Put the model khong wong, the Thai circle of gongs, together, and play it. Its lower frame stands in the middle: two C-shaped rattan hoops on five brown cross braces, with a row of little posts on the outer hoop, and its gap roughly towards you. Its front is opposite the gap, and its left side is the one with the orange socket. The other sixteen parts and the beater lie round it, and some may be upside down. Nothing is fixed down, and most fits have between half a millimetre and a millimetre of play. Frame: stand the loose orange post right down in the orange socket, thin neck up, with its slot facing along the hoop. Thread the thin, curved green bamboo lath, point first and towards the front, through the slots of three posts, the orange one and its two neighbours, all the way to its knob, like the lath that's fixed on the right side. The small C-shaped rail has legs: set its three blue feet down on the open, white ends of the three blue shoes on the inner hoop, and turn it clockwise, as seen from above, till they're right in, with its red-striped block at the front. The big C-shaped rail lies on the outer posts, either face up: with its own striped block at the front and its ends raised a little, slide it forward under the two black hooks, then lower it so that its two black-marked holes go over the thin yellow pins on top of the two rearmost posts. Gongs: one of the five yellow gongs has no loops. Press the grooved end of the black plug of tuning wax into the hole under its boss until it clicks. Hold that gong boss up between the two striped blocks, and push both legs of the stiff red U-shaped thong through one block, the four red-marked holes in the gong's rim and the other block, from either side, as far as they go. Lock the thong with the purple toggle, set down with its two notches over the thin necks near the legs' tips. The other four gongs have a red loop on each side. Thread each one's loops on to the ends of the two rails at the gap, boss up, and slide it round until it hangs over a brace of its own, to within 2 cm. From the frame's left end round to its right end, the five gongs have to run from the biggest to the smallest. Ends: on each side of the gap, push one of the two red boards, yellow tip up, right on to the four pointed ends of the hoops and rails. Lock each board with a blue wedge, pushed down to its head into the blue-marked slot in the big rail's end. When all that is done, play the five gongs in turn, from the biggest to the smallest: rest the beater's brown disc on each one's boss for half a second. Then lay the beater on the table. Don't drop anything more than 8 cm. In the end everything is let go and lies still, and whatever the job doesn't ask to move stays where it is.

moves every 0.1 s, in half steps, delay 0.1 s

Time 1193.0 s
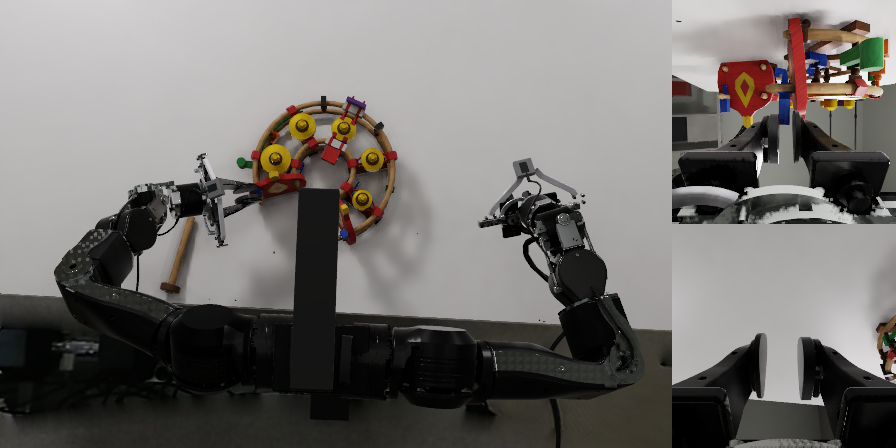C581 R577856319492589546402501481025e597797248 L467866323590536522477499597023e406812276

hold
hold
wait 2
L502486502
L504476502
L504476500
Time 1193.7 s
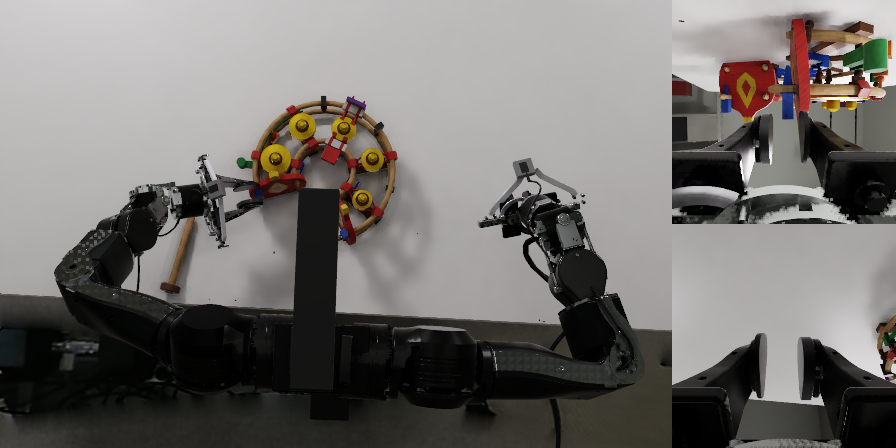C581 R577856319492589546402501481025e597797248 L468865322591536521477500597024e405812276

L498486504
L496494504
L498496504500498502475
L498496504500498502475
L498496502502500500488
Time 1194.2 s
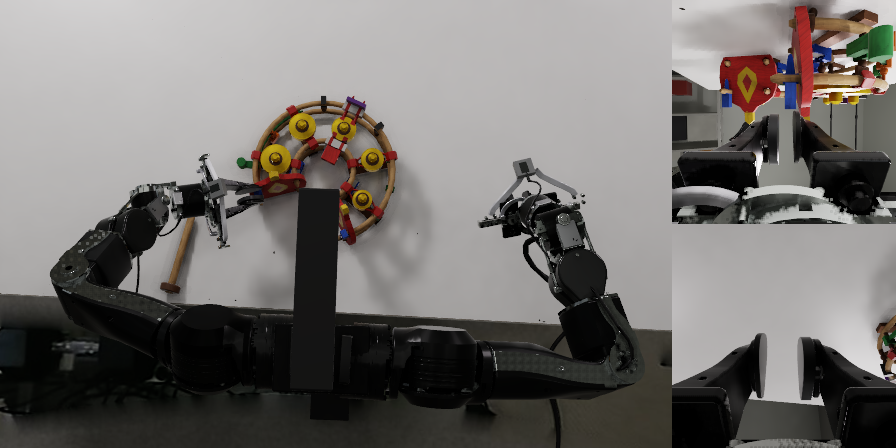C581 R577856319492589546402501481025e597797248 L468864322590537522477500597000e405810276

L496496502
L498498502
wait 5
L500502502
L500504502
L500506500
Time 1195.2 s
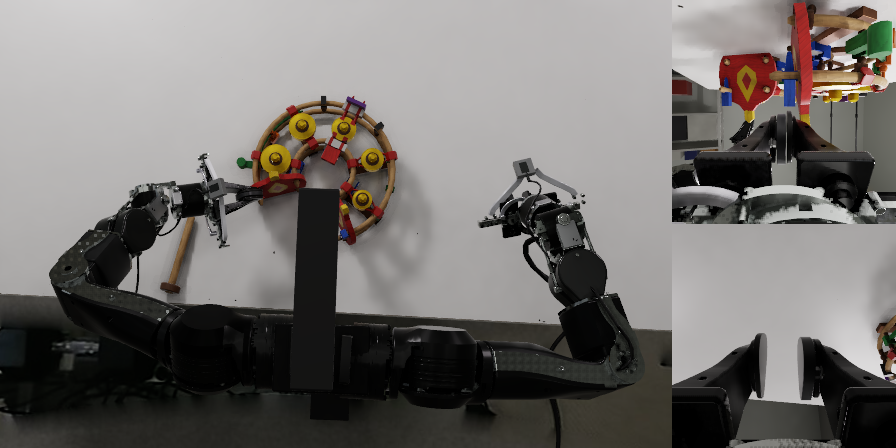C581 R577856319492589546402501481025e597797248 L468864323590537522477499597000e404810276

L502506500
L502506500
L504508498
L504508498
L504508498
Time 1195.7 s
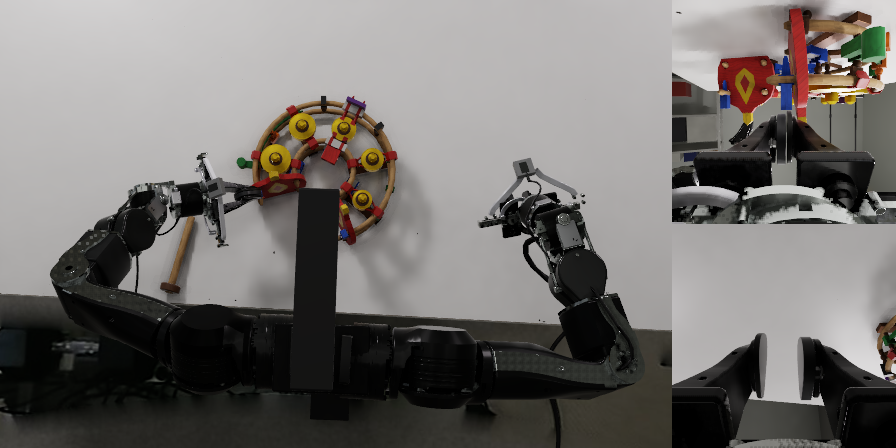C581 R577856319492589546402501481025e597797248 L467864323590537522476499597000e405811276

L504508498
L504508498
L504508498
L504510498
L504508496
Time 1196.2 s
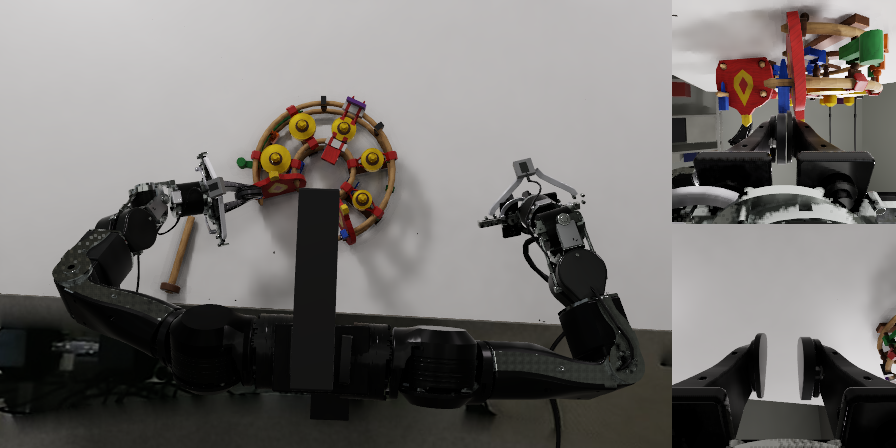C581 R577856319492589546402501481025e597797248 L467865324590537523476498597000e405811276

L504506496
L504506494
L504504494
L504506494
L502504496
L502504496
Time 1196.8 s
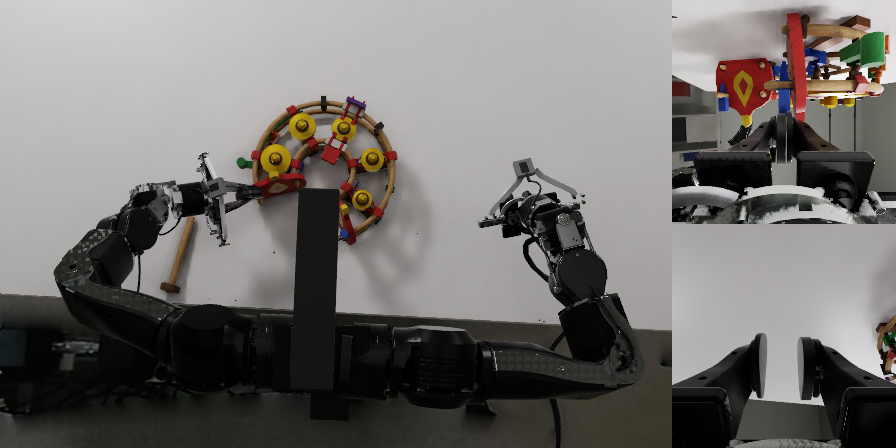C581 R577856319492589546402501481025e597797248 L468865324591536523476498597000e406812276

L500504498
L500504498
L500504498
L500504498
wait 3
L496490498
L494478498
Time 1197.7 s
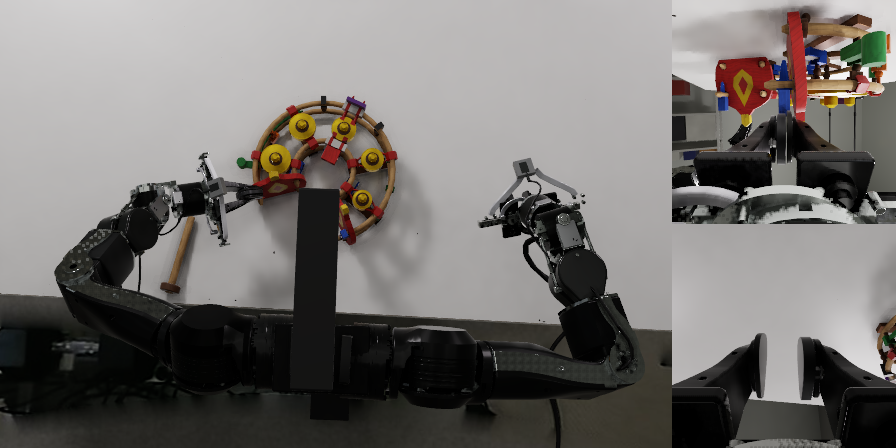C581 R577856319492589546402501481025e597797248 L468865324591536523476499597000e405811276

L490470498
L488460504
L488456508
L492464510
L490462510504498496535
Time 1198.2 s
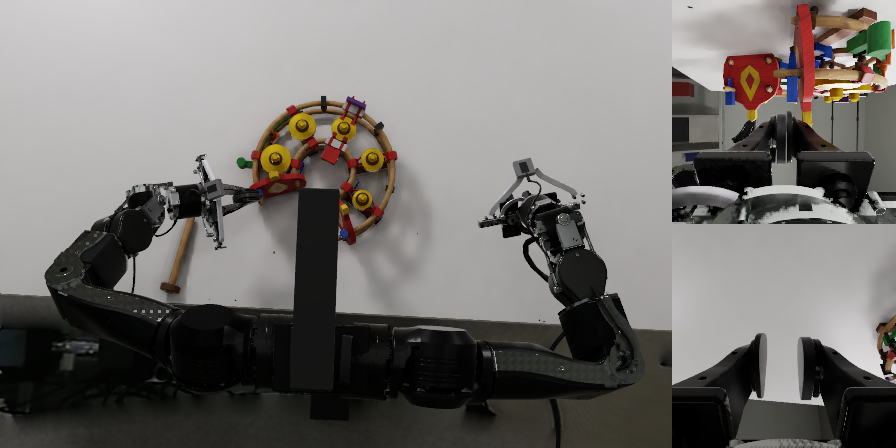C581 R577856319492589546402501481025e597797248 L466862322590538521477500597000e403808275

L490458508504498496535
L490452510504498496526
L488452510504498498506
L488450510
L490462510
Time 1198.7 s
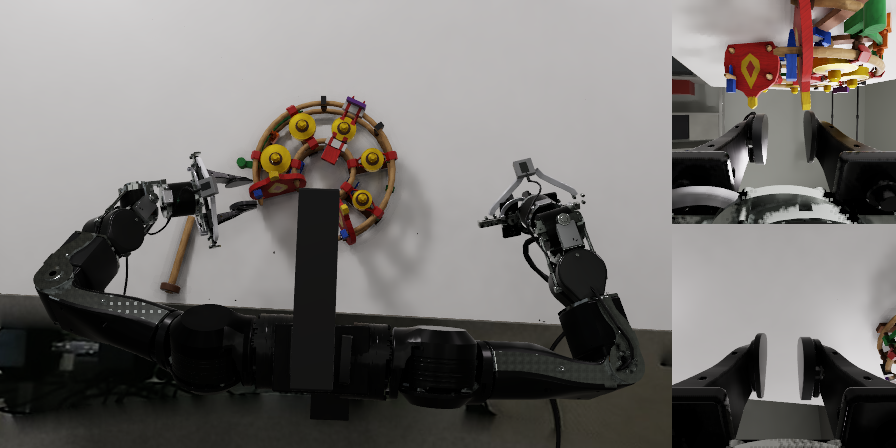C581 R577856319492589546402501481025e597797248 L465855321590538521477501597034e401804273

L494474510504498496500
L498482508
L500482508
L500482508
L500482508
L498486508
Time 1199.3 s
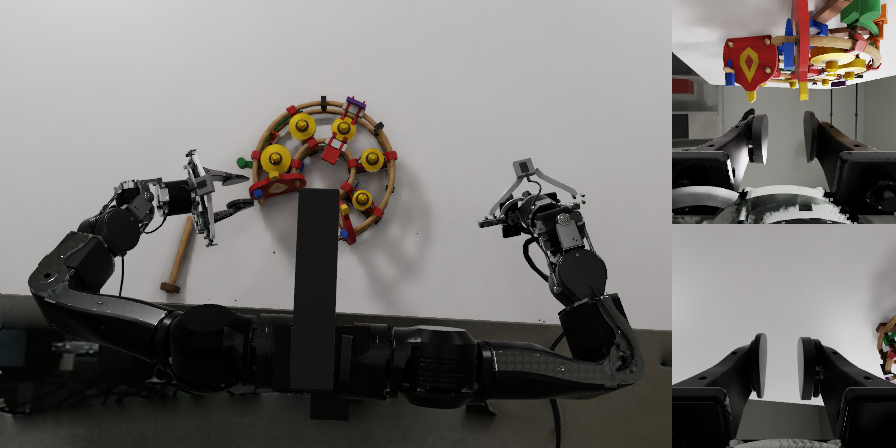C581 R577856319492589546402501481025e597797248 L464853322590537522477500597034e400803273

L500490504
L500496502
hold
L500500502502498502500e500500500
L498506506502496504500e500502498
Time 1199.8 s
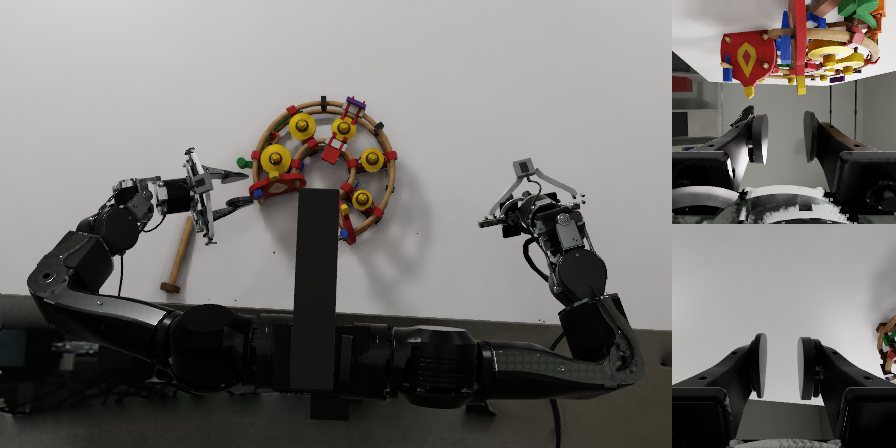C581 R577856319492589546402501481025e597797248 L464852322590537522477499597034e399803272

L494514510502490508500e500504494
L491522514501484512500e500506492
L489528514499482516500e499508488
L483534517499478520500e499508486
L479536517497472520500e499510484
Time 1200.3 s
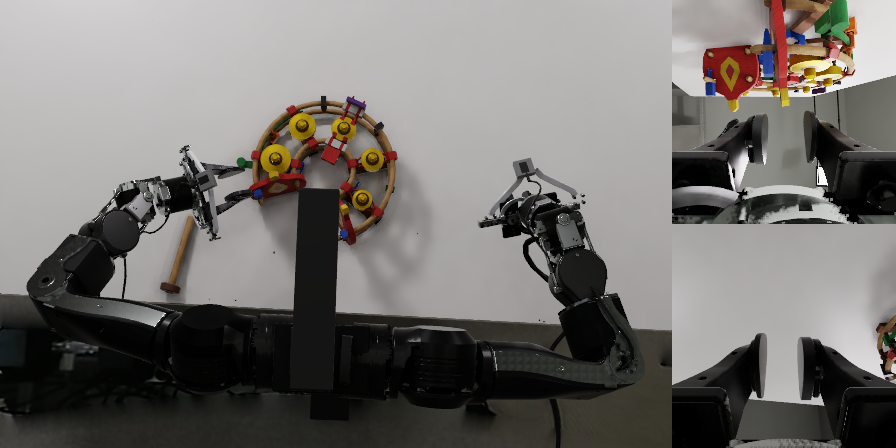C581 R577856319492589546402501481025e597797248 L461856327582546535464494593034e399804271

L473540513493468522500e499510482
L462544510489466524500e499510480
L454546504485464527500e499510478
L448546496481460527500e499510476
L445546486475458525500e499508476
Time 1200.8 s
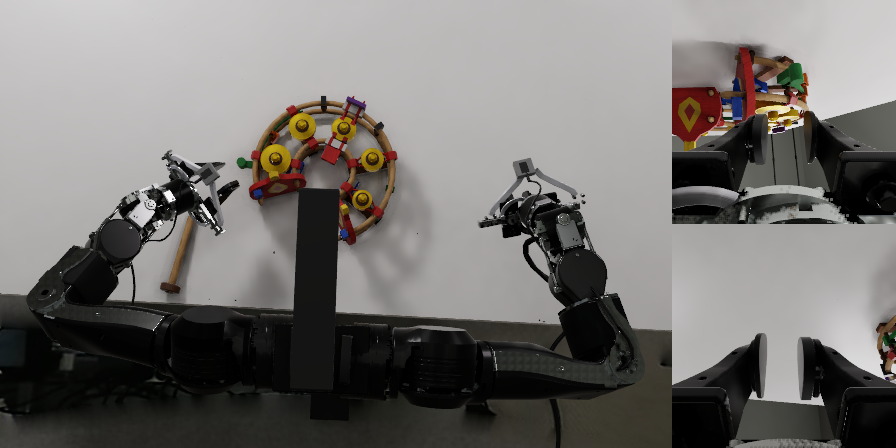C581 R577856319492589546402501481025e597797248 L451866331555566552438490578034e399806266

L443546472471458523500e499508476
L444544458467458521500e499506474
L446540446463460520500e499506474
L449536436461462520500e499504476
L455530430461462518500e499502476
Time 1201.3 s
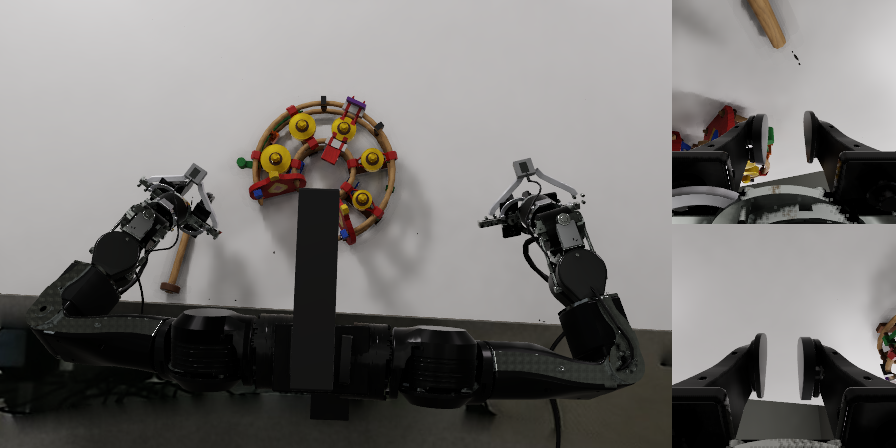C581 R577856319492589546402501481025e597797248 L436875323521587544415494553034e399807261

L465526423460466512500e499502478
L471520423462470510500e499502478
L477514425464474510500e499500480
L485508433468478505500e499500484
L490506442474482503500e499500486
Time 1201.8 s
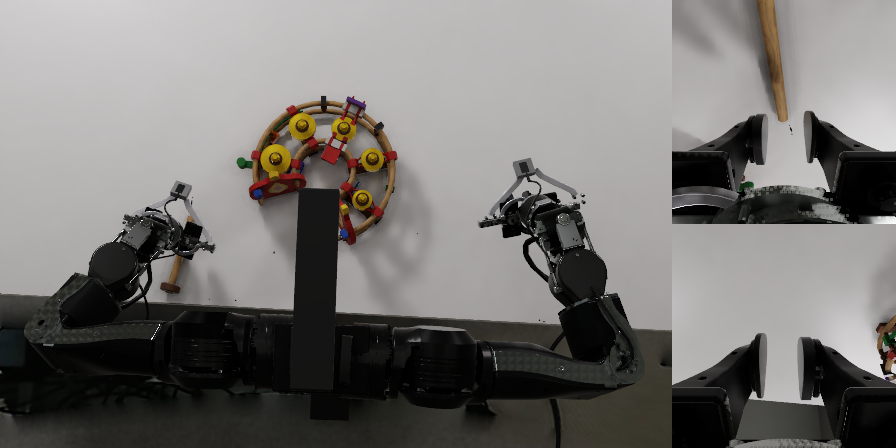C581 R577856319492589546402501481025e597797248 L430879306505598518405499531034e399807256

L492504456480486503500e500500490
L497502470486492503500e500500494
L499500484494496502500e500500498
L500500494
L500502494
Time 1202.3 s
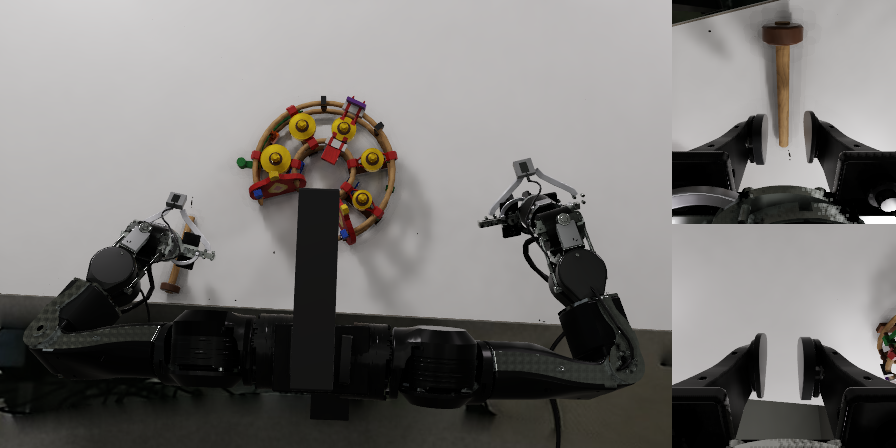C581 R577856319492589546402501481025e597797248 L429879301503599510403500524034e399807255

L498502496
L500502496
L500502496
L500502496
L500502496
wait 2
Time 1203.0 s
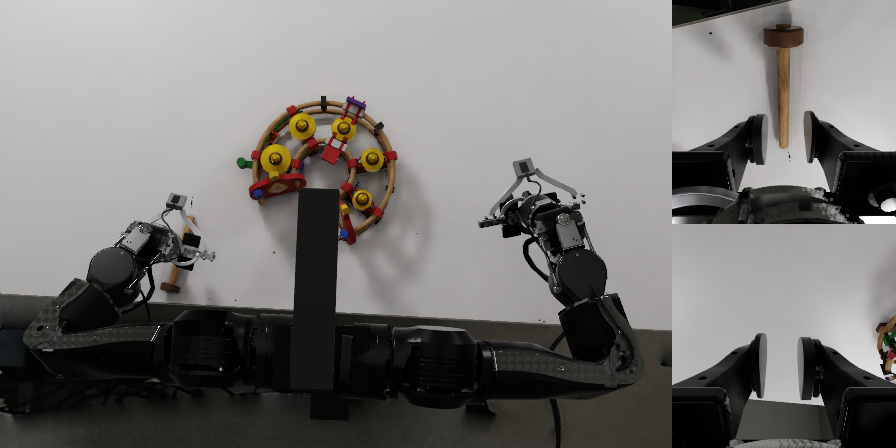C581 R577856319492589546402501481025e597797248 L428880300502600510403500524034e399808255

hold
L500508500
L500514500
L500518502
L504518500
L504518500
L504516502
L504514502
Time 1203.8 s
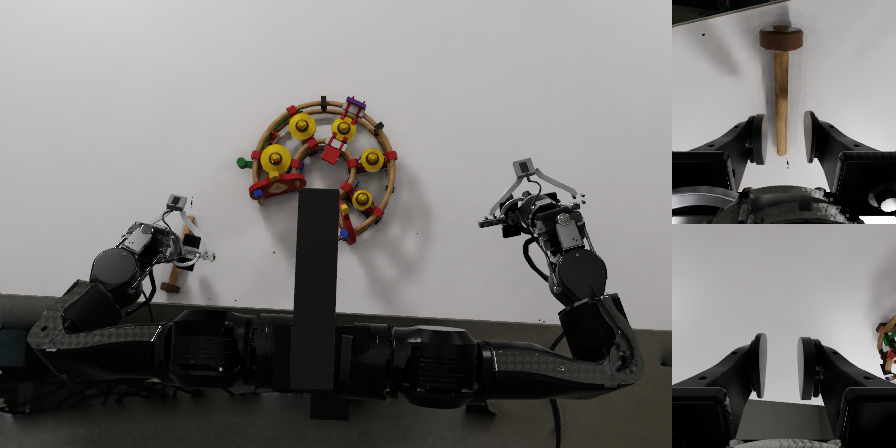C581 R577856319492589546402501481025e597797248 L428883300501600509403499523034e400810255

L504512502
L504510502
L502510504
L504510504
L504508504
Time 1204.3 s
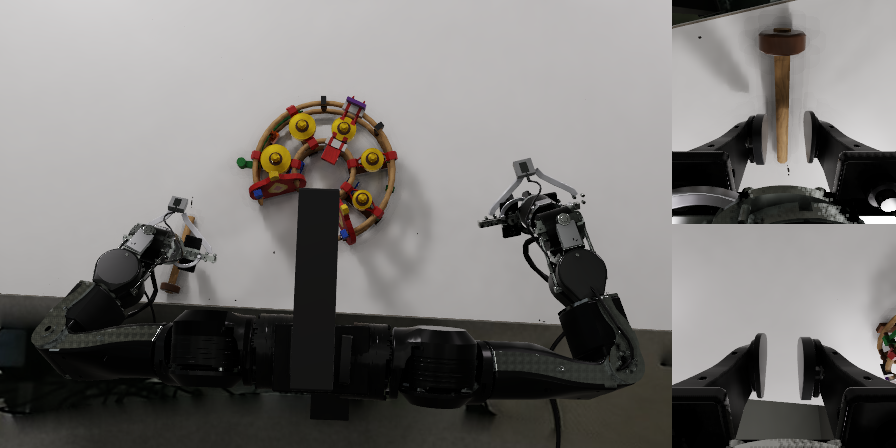C581 R577856319492589546402501481025e597797248 L428886300502600509403499523034e401811255

L504508504
L502508504
L502506502
L502506504
L502506502
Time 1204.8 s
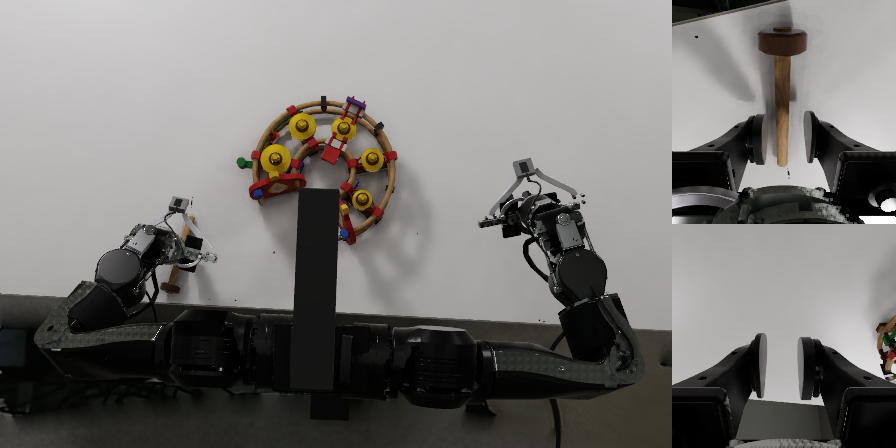C581 R577856319492589546402501481025e597797248 L428887300502600509403500523034e401812255

L504508502
L504506504
L504508502
L502506504
L502506502
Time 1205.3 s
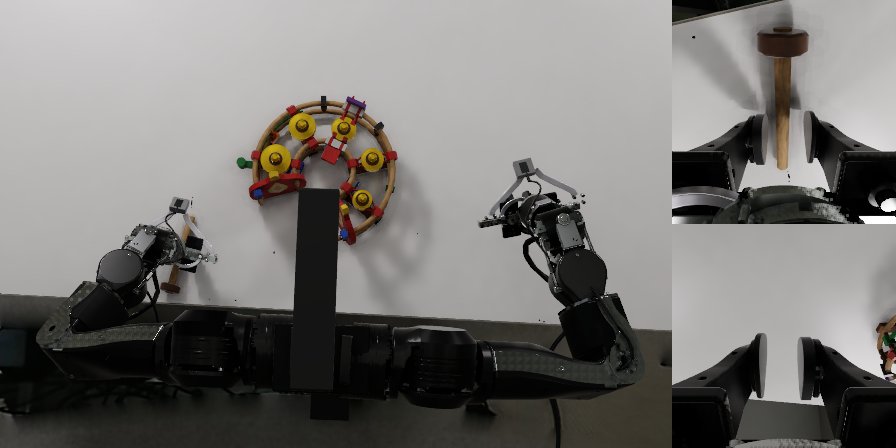C581 R577856319492589546402501481025e597797248 L428888300502600509403500523034e402813255

L504506504
L502504504
L504504502
L502502502500502498465
L502502502500502498465
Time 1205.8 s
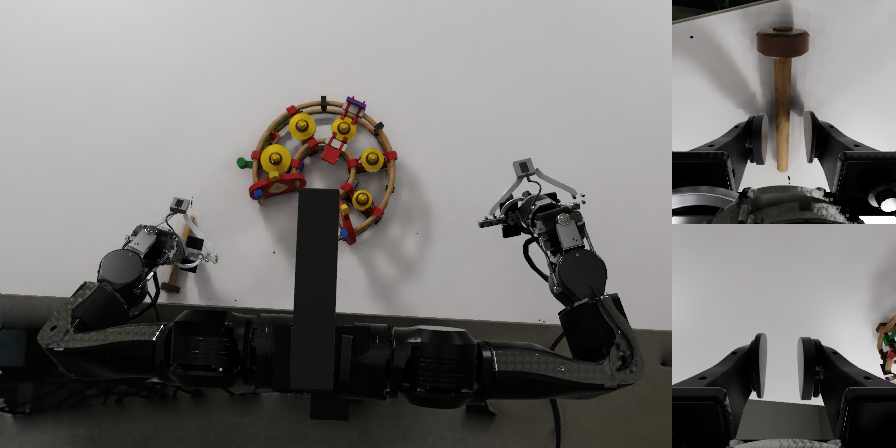C581 R577856319492589546402501481025e597797248 L428889300502600509403500524021e402813255

L502502504500502498479
L502500504502502498488
L502500502502500500488
L502500502500500500488
hold
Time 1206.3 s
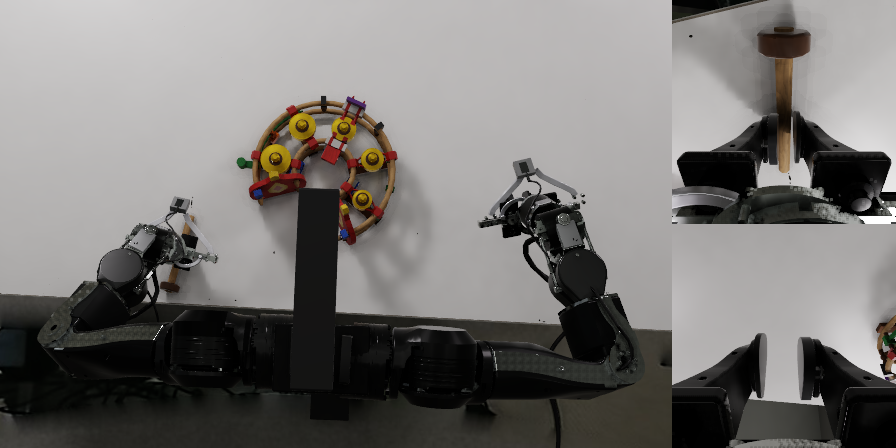C581 R577856319492589546402501481025e597797248 L428889300503600509403500524013e402813255

hold
hold
hold
L500488498
L500476498
L498468498
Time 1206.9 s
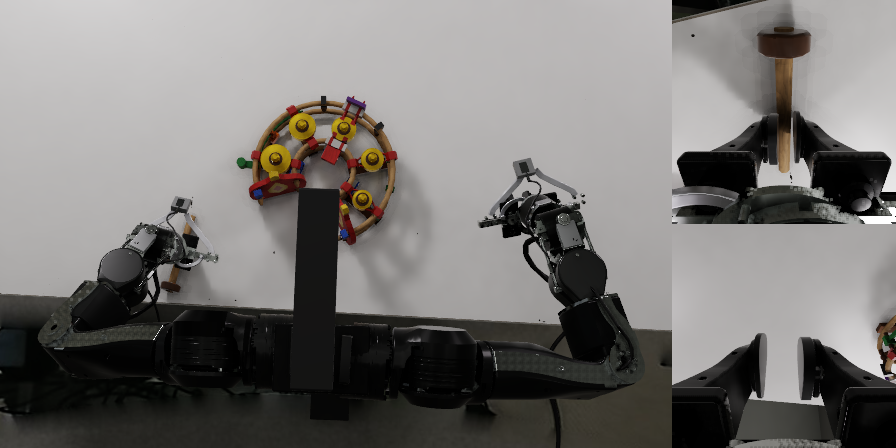C581 R577856319492589546402501481025e597797248 L430888300504600509403502525013e402812255

L492466500
L492466500
L492468500
L492468498
L492468498
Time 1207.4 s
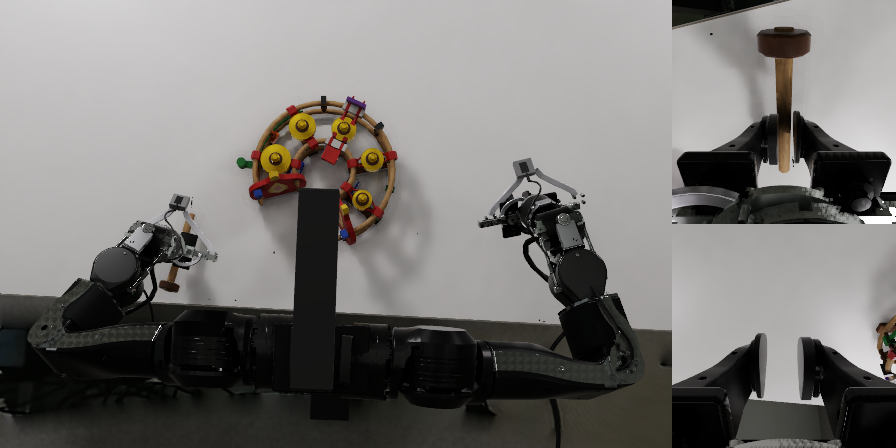C581 R577856319492589546402501481025e597797248 L429881300504600509403501525013e399808255

L494466498
L494466500
L492464500
L492468500
L492480500
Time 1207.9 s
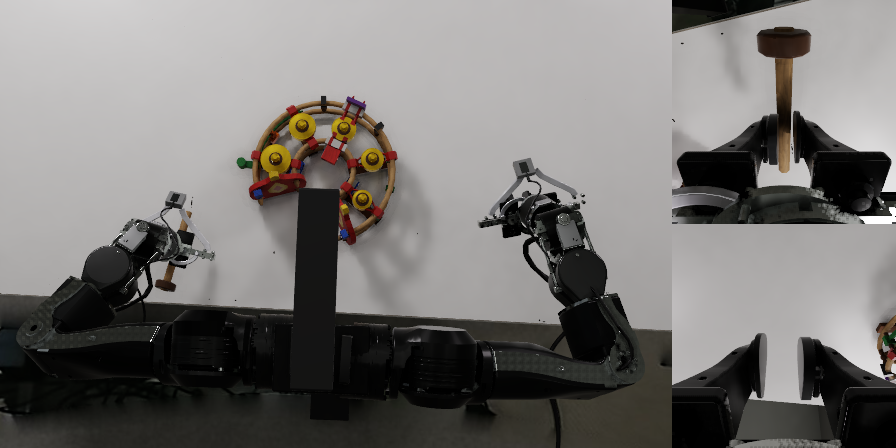C581 R577856319492589546402501481025e597797248 L429873300504600509403501525013e397804255

L494492498
L496496498
L498496500
L498496500
L498496500
